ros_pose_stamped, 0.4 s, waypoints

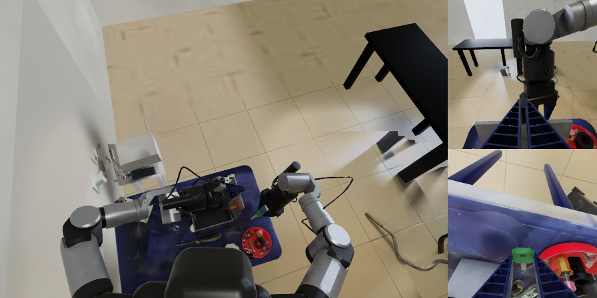R 394 -220 54, -11 29 -95, -84 -54 -7, 30. L 422 -118 272, 29 -93 -21, -95 -30 0, 8. Camera 73 -40 1272, 46 0 -89, 1 -100 1
right_pose: {position: {x: 0.3936, y: -0.2196, z: 0.0536}, orientation: {x: -0.870, y: 0.468, z: 0.118, w: 0.102}}
right_gripper: {position: 0.0297}
left_pose: {position: {x: 0.4220, y: -0.1180, z: 0.2719}, orientation: {x: 0.627, y: -0.460, z: 0.506, w: 0.372}}
left_gripper: {position: 0.0081}

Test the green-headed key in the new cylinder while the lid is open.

right_pose: {position: {x: 0.4037, y: -0.2070, z: 0.0854}, orientation: {x: -0.859, y: 0.423, z: 0.036, w: 0.285}}
right_gripper: {position: 0.0000}
left_gripper: {position: 0.0000}
